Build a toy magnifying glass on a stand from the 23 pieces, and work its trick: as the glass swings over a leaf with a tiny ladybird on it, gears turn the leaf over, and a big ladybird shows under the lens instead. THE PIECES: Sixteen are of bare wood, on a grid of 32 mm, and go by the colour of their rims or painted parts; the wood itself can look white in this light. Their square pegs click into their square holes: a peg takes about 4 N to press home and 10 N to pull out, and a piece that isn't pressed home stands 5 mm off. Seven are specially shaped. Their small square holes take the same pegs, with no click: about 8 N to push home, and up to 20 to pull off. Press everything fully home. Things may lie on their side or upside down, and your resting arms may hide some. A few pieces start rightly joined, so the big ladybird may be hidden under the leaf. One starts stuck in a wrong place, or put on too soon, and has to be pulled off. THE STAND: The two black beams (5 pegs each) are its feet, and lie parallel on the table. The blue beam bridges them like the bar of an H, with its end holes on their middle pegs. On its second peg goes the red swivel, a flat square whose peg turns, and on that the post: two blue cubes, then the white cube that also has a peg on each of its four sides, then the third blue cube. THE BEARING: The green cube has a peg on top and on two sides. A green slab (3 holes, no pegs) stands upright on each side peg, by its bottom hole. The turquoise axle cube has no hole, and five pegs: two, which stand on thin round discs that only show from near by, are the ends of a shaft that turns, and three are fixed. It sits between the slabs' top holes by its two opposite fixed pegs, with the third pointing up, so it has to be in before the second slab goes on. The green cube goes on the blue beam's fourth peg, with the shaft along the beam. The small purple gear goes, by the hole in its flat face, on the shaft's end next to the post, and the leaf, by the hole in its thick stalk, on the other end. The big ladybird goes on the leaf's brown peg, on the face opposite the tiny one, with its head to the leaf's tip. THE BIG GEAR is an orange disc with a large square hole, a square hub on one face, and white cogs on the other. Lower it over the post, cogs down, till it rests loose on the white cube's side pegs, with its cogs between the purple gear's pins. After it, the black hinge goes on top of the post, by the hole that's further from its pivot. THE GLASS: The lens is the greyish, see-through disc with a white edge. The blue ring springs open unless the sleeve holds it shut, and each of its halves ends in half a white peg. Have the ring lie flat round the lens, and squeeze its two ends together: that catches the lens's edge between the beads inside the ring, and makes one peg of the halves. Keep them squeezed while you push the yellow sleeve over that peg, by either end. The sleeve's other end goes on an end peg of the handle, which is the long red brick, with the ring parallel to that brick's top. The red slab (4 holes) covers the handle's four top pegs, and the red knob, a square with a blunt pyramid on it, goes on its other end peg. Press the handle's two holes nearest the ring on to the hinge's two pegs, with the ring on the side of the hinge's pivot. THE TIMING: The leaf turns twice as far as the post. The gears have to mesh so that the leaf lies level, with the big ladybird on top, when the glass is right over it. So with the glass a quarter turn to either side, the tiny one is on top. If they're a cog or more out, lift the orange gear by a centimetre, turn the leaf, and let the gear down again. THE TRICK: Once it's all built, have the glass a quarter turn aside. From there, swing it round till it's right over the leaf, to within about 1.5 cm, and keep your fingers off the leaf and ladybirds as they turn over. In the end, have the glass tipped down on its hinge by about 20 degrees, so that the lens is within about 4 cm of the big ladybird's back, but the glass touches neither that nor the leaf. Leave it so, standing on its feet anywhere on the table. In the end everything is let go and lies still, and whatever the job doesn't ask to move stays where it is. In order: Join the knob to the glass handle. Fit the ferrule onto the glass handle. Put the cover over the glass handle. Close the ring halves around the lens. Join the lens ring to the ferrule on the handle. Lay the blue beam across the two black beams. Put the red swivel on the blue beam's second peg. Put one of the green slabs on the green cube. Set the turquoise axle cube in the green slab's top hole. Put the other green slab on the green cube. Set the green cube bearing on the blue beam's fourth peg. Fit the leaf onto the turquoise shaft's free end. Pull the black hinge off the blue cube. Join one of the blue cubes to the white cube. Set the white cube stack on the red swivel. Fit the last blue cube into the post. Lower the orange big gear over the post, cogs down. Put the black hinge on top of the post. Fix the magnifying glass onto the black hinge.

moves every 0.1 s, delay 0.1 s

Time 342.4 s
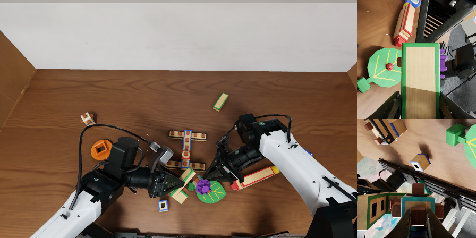C561 R519654281426561471567563460013 L501649278591542498532427440031

R499499496 L500500498
R499499496
R499499496
R499499496
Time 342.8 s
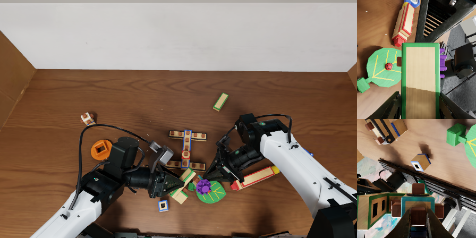C561 R519653281426561471567563460013 L501649277591541498532426440031

R499499496
R499499496
R498499496
R498499497
R499499498
R499499498
R499499498
R499499499
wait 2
R498500499
R499500499
R499500498
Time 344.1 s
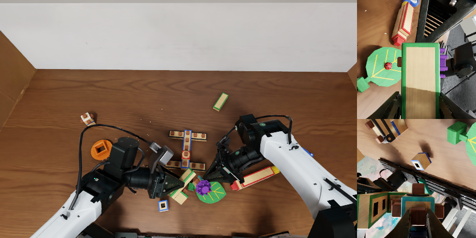C561 R519653281425560471566563460013 L501649277591541497532426440031

hold
L502506500498500501490
L503511500496500502490
L503513500495500502490
L504512501496499502490
L504509501
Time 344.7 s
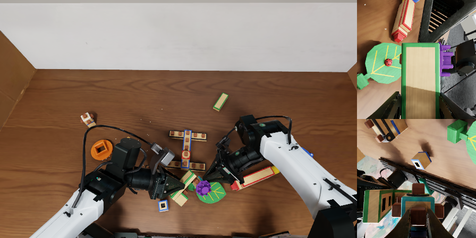C561 R519653280425559471566563459013 L502651276591542495532425441031

L504501501501498500490
L503496502503498499490
L503496502502497499490
L502498503502497500490
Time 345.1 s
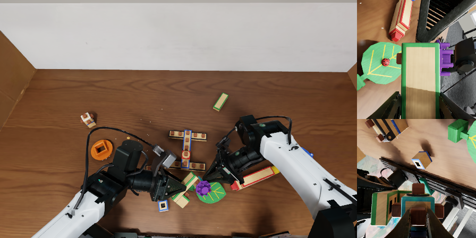C561 R519653280425559471566563459013 L503651275591541495530426440031

L502502503500497501490
L501503505500497501490
L501501505500497501490
L501501505500497501490
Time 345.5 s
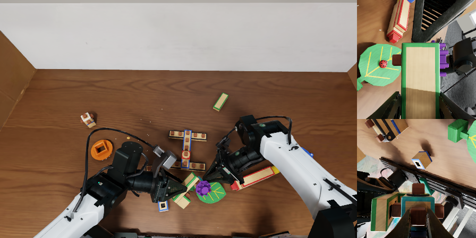C561 R519653280425559471566563459013 L503651274592540495529426439031

L501501505500497501490
L500501506500497501490
L500501506500497501490
L500501505500497501490
L500501506500497501490
L500501505500497501490
L500501506500497501490
L500501506500497501490
L500501506500497501490
L500501505500497501490
L500501506500497501490
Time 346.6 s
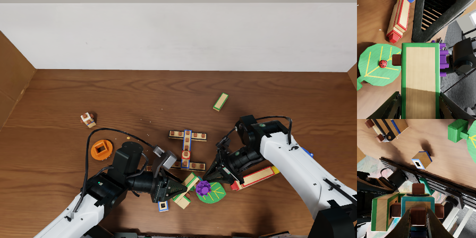C561 R519653280425559471566563459013 L503651274592540495529426439031

L500501505
L500501505
L500501505
L500501504
L500501504
L500501504
L500501504
L500501504
